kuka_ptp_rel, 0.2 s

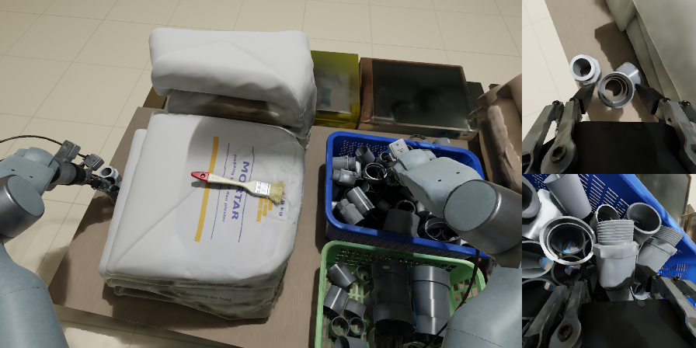R joints -142 -72 43 54 124 -21 1, 736 -391 139, 49 -23 -84, 35 -83 43, 61. L joints 150 45 -34 -37 -120 7 45, 586 596 99, 38 -14 -91, -35 -94 0, 72. Camera 110 -5 1036, 53 8 -84, 14 -99 0

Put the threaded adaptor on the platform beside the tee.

R: PTP_REL {A1 3.31, A2 0.41, A3 -0.34, A4 2.42, A5 -0.25, A6 -1.12, A7 -0.36}
R: GRIP(19.8)
L: PTP_REL {A1 -9.18, A2 -1.16, A3 3.29, A4 -5.67, A5 3.16, A6 1.60, A7 0.00}
L: GRIP(74.2)
